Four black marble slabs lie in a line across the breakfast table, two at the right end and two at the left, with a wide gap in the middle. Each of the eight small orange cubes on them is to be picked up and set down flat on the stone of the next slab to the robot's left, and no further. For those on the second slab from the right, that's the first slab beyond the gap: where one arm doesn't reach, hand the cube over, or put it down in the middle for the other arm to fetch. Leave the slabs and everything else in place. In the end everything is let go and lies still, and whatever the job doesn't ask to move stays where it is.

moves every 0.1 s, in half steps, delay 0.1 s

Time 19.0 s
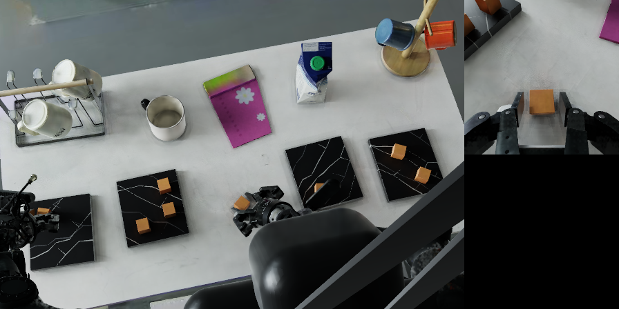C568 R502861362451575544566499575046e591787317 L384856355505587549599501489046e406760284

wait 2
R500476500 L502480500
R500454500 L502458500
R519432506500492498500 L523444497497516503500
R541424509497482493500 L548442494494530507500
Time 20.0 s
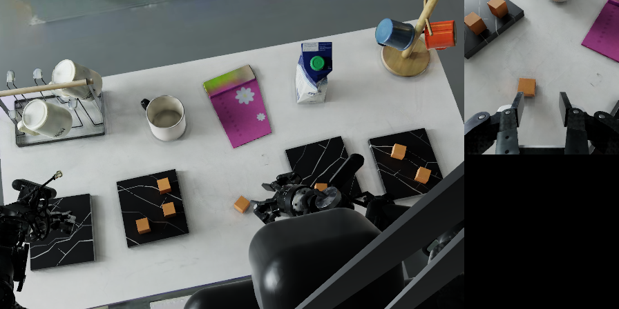C568 R514847363449578535555499583046e605775324 L399846353512590543594504466046e401748280

R547498512499492496500 L540500494497514503500
R556504506497486495500 L555504491495522505500
R572506515500488492500e534442513 L570504490495524503500
R568506514500486492500e526442514 L569504492495526505500
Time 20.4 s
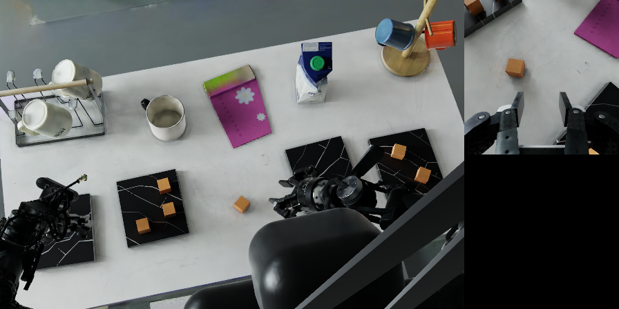C568 R524847364449581530548498588046e612766326 L410846351515591538588505454046e401747281

R564504516500484492500 L571506491493528505500
R552504515500488492500 L562502497495524503500
R550504513498486491500 L560502494495528505500
R553504511496482491500 L563506493492534507500
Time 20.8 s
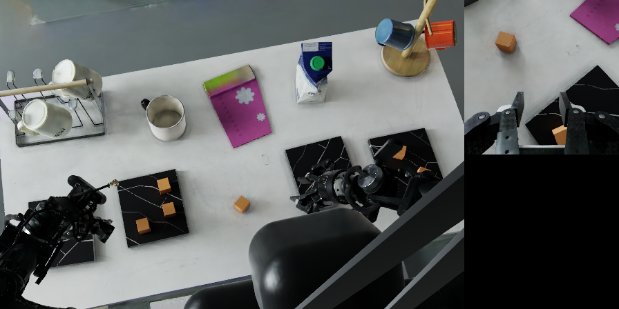C568 R536848365450584523537497593046e617757328 L423847349518593531578506438046e403746284

R556504516498482489500 L567504494492538507500
R545502511498482491500 L556502496492534507500
R527500508499490494500 L535500499495520503500
R523500509499490494500 L527500500495522503500e516488530
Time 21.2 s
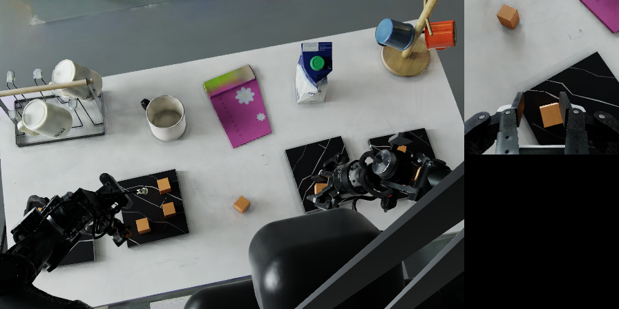C568 R545849367453587514525498597046e617752329 L434848347520596522561505421046e406746291

R523502505497486493500 L525502497495526505500e521486535
R521500508499488494500 L523500505497524505500
R515500505499488496500 L520500502497522503500
R514500503499488496500 L516500499497520503500
